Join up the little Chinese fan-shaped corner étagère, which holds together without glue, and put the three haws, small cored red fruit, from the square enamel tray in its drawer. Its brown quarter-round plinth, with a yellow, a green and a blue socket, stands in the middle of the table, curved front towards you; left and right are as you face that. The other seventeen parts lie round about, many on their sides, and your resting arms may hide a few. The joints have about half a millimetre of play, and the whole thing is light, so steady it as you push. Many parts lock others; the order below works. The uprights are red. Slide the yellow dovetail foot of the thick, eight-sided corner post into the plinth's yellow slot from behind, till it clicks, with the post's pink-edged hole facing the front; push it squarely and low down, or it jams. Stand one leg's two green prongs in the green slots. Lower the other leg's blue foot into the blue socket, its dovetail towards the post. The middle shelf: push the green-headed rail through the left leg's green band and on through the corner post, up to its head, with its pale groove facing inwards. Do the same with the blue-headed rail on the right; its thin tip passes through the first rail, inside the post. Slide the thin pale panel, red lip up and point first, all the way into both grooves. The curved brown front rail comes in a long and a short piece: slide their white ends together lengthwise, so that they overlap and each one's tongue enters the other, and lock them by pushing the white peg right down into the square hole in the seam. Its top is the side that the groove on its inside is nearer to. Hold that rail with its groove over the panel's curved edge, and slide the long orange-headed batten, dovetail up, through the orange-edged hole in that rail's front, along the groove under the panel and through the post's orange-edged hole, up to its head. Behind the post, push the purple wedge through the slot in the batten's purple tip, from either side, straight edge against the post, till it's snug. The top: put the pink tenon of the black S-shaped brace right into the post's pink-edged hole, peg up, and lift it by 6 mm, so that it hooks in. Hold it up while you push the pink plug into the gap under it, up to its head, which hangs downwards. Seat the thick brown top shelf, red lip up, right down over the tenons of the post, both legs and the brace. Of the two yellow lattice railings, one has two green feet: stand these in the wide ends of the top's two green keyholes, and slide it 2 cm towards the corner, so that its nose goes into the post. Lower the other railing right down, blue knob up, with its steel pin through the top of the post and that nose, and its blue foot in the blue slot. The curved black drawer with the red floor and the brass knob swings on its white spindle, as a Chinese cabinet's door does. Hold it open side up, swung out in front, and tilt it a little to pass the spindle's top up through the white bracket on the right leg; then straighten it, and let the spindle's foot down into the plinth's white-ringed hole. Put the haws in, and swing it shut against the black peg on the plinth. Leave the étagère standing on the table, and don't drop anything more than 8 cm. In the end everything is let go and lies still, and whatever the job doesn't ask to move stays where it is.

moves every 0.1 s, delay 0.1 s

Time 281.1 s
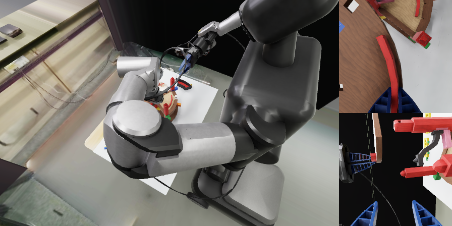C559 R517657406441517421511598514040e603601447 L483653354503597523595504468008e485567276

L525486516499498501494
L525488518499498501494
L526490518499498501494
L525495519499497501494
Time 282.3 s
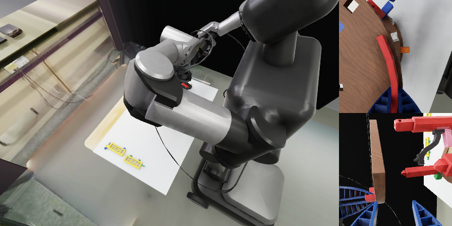C559 R517657406441517421511599513040e603601447 L512651380501597523598504479008e490565305

L502514505
L501512503
L500510502
L498507500
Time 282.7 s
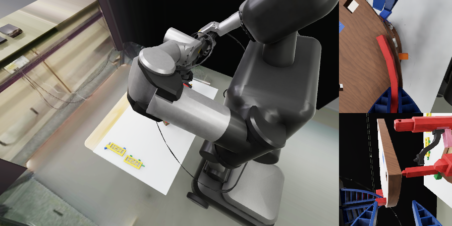C559 R517657406441517421511599513040e603601447 L515655383501597523598504480008e491567310

L497506499e497509501
L496508498e497510500
L497509497
L496509497
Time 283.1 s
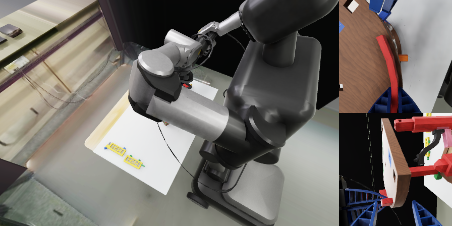C559 R517657406441517421511599513040e603601447 L515657383501597523598504480008e490569311

L496508497
L497506497
L497504497
L496503497
